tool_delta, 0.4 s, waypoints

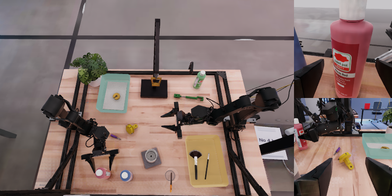R 72 865 276, -98 18 -3, -3 -1 100, 45. L -230 941 56, 15 23 -96, -99 1 -16, 73. Camera 1025, -1 90 43, 100 1 0

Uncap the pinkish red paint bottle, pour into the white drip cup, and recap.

R500500500500500500501 L499499507500500500499
